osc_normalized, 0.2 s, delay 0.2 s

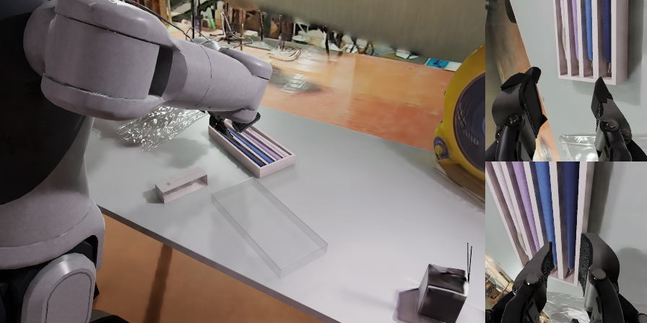R 517 -10 80, 32 -12 -94, -89 31 -34, 24. L 561 115 118, 38 -72 -58, -62 27 -74, 45. Camera -254 -623 665, 66 49 -57, 60 -80 0

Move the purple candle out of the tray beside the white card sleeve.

[-0.007, 0.003, -0.042, -0.002, 0.001, 0.000, 0.60, 0.000, -0.002, 0.002, 0.000, 0.000, 0.000, 0.26]
